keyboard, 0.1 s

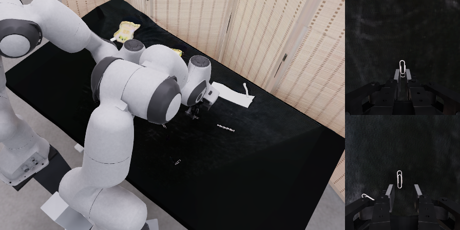R 94 1095 707, -1 100 -2, -53 -2 -85, 27. L -136 1078 767, 1 100 -2, -61 -1 -80, 7. Camera 1130, 0 84 54, 100 0 0

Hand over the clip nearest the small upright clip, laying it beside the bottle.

R> f1 L> f2 x7
